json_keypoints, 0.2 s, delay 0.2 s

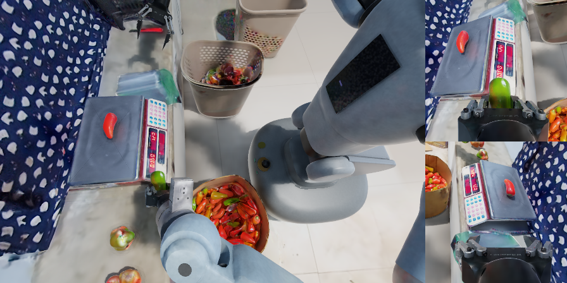R 582 -378 235, 45 54 -71, 89 -22 40, 87. L 565 120 170, 38 -52 -76, -90 -4 -42, 39. Camera 418 247 750, -4 -39 -92, -100 9 0
{"right": {"points": [527.5, -442.9, 320.1, 534.3, -365.7, 214.0, 629.6, -389.5, 256.9]}, "left": {"points": [519.0, 182.4, 262.0, 538.2, 118.7, 157.9, 591.4, 121.1, 182.8]}}

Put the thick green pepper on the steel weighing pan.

{"right": {"points": [527.5, -443.0, 320.2, 533.8, -365.5, 213.9, 630.2, -389.7, 257.2]}, "left": {"points": [630.0, 112.5, 275.7, 649.6, 50.9, 171.8, 694.2, 54.4, 189.3]}}
